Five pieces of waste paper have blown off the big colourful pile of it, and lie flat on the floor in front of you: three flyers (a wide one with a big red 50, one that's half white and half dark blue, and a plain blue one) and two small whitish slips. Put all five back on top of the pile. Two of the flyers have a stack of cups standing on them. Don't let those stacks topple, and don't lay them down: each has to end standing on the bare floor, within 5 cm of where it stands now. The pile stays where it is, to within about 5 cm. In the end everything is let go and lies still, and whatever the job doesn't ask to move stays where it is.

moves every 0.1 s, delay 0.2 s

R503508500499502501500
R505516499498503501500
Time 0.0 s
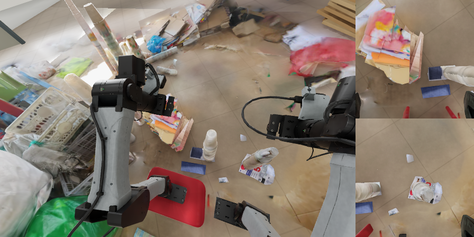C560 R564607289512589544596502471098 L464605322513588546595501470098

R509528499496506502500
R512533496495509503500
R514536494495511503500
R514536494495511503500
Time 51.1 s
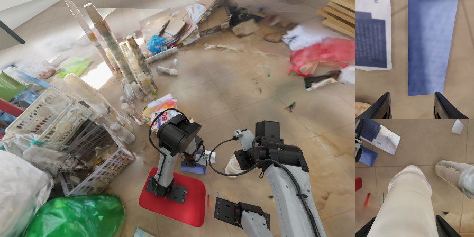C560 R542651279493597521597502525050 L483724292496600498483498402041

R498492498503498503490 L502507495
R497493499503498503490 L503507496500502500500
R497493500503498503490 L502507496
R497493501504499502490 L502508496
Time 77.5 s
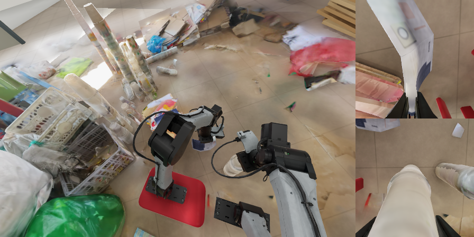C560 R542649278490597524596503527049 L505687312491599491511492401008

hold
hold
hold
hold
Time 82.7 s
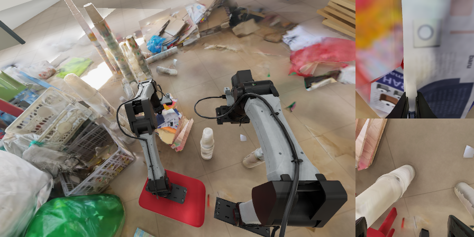C560 R529638317483597518599517501071 L437685365497600495545497411008

R522531513496502502500 L497508503
R520533510496501501500 L497507503
R520538508495501501495 L497506503
R520541505494501501495 L498506502
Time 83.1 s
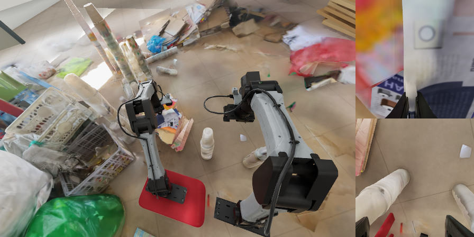C560 R538646322482597517598519495069 L437687366497600495545497411008

R519544501492501501500 L498505502
R518547498492501500500 L498505501
R518547498492500500500 L498505501
R519546496492500500500 L498505501
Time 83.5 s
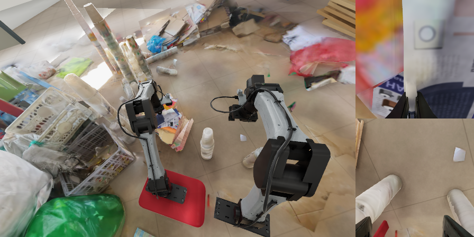C560 R545656327483597516598519492064 L437687366497600495545497411008

R520548496492500499500 L500503500
R520549495493500498500
R519548494492500498500
R519549492491500498500
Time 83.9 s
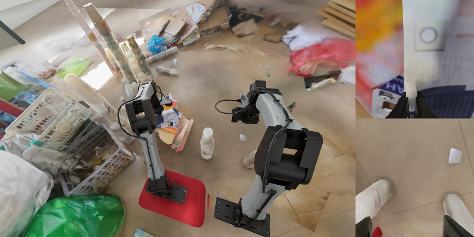C560 R552668330483598514598519490064 L436689366497600495545496411008

R520549493492500497500
R520547494493500497500
R519546494493500497500
R520547494493500496500
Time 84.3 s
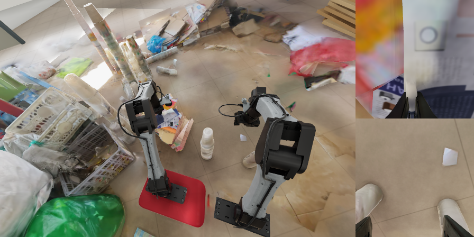C560 R557680331484598510598517488064 L436689367498600495545496411008

R520545496494500496500
R520544498495500496500
R521543500496500496500
R520542499496500496500
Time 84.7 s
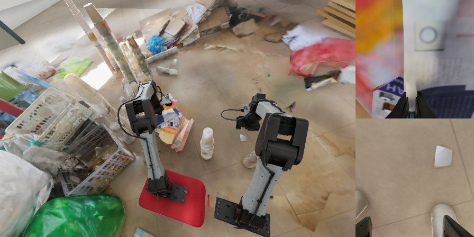C560 R563695330486599506598514485064 L436689367498600495545496411008

R519543498496500495500
R518545497495500495500
R516541497495500496500
R514540496495500496500
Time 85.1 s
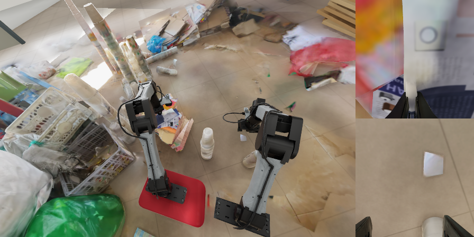C560 R569708332489599505598511484064 L436689367498600495545496411008

R513536496496500496500
R511533496497499496500
R509529495496499496500
R508525494496499497500
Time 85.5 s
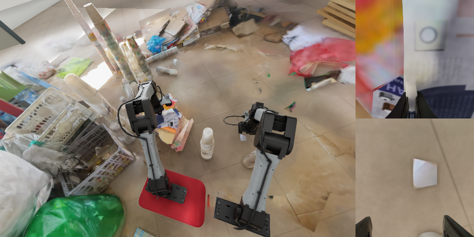C560 R573719333492600503598508483064 L436689367498600495545496411008

R507521495497500497500
R506519494497500497500
R505518494497500497500
R504518494497500498500
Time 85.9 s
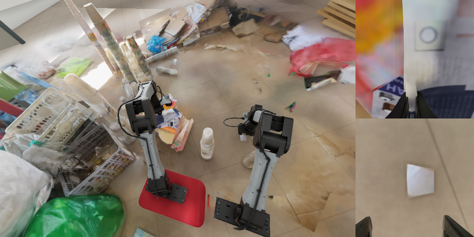C560 R574725333494600502598506483064 L436689367498600495545496411008

R504518494497500498500
R504518493497500498500
R504516493497500498500
R503512493497500498500
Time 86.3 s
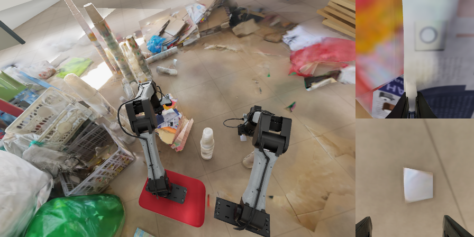C560 R575728333495600501598505483064 L436689367498600495545496411008

R503510494497500498500
R503509494497500499500
R503509494497500499500
R502509492497500499500
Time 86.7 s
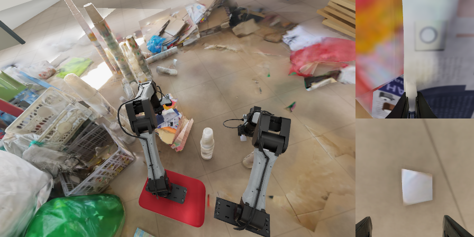C560 R575729333496600501598504483064 L436689367498600495545496411008

R501508492497500499500
R500505494
R500503496
R499502497
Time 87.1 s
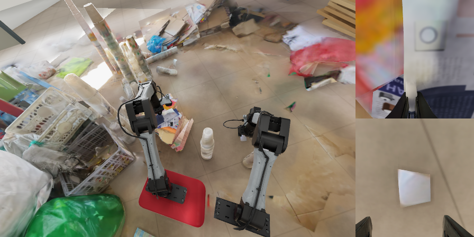C560 R576731332497600500598503482064 L436689367498600495545496411008

R499501498
R499501498
R499501498
R499501498
R499501498
R499501498
R499501498
R499501498
R499501498
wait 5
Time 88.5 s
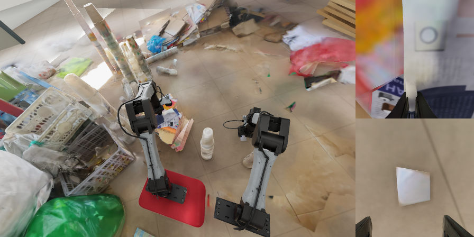C560 R576731331497600499598503483064 L436689367498600495545496411008

R501508501 L499500501501500500522
R503517503 L499499501501500500522
R504524504500499501500 L500499500500500500516
R506523509 L500497500
R507514513503499499500 L500488501
R506508516504500499500 L500480502
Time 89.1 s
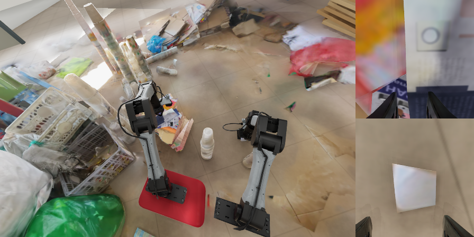C560 R575739328495600495598504483064 L436689367498600495545496411029

R505505517505500499500 L499465504504498500510
R504504515505500499500 L498452510508497500510
R503506511503500499500 L498447510510496500505
R502506508 L498444511514493499540
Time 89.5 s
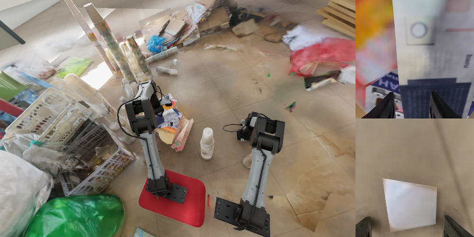C560 R576743329496600495599503483064 L437686364499600492545494411037

R501506507 L497446507515491498540
R500506506 L497450502514489498521
R500506506 L496454498514488497519
R500506505 L497458497513488497518
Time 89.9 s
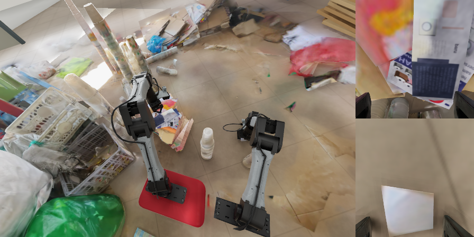C560 R577743331497600496599503483064 L436669367499600506550506413079

R499506505 L497461496512489497508
R499506503501500501460 L497459496513488497500
R498506500501500501460 L497458496513488496500
R497504498500500501478 L497460495512488496500
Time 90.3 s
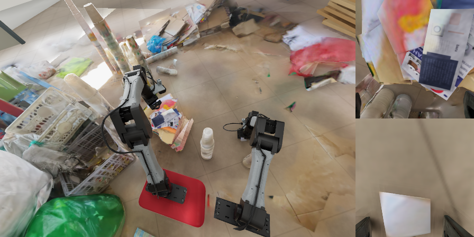C560 R578743332498600498599502483053 L436654366498598521559518421097

R497504497500500501482 L497460496513488496500
R497504498500500501482 L497460495513487496500
R497504497500500501483 L497463495512488496500
R497504497 L496462495513488495500
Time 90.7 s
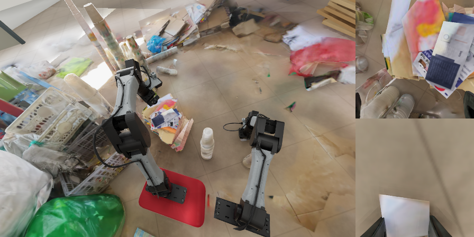C560 R578743332498600498599502483039 L435642366498594534566527430097

R496504497 L495461495513487495500
R496504497 L495465495511488495500
R497498497 L496463495512488495500
R497493497 L495461496513487495500
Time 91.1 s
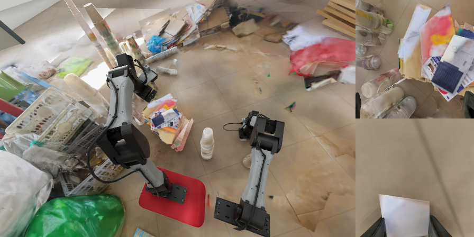C560 R578743332498600498599502483039 L434628364496588548574535443097

R497490498 L495464496512488495500
R497475498 L494459494514486495500
R497461498 L492453494516484494500
R495439503 L491453493516484494500
